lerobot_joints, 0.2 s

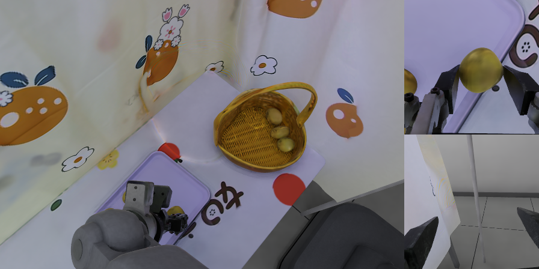R joints -97 63 72 133 39 -35 -25, 424 -335 203, 93 26 -28, 26 -96 -1, 88. L joints -58 -56 140 -61 -90 12 60, 555 379 69, 2 -32 -95, -80 -58 18, 47. Camera 449 386 753, 28 -29 -91, -72 -69 -1
{"right_j1.pos": -96.9, "right_j2.pos": 63.4, "right_j3.pos": 72.4, "right_j4.pos": 133.4, "right_j5.pos": 38.9, "right_j6.pos": -34.6, "right_j7.pos": -24.6, "right_grip.pos": 100, "left_j1.pos": -57.7, "left_j2.pos": -56.4, "left_j3.pos": 139.7, "left_j4.pos": -60.5, "left_j5.pos": -90.3, "left_j6.pos": 11.7, "left_j7.pos": 60.1, "left_grip.pos": 54}

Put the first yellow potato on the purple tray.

{"right_j1.pos": -96.9, "right_j2.pos": 63.4, "right_j3.pos": 72.4, "right_j4.pos": 133.4, "right_j5.pos": 38.9, "right_j6.pos": -34.6, "right_j7.pos": -24.6, "right_grip.pos": 100, "left_j1.pos": -52.3, "left_j2.pos": -55.2, "left_j3.pos": 138.1, "left_j4.pos": -53.7, "left_j5.pos": -89.3, "left_j6.pos": 9.8, "left_j7.pos": 62.6, "left_grip.pos": 33}
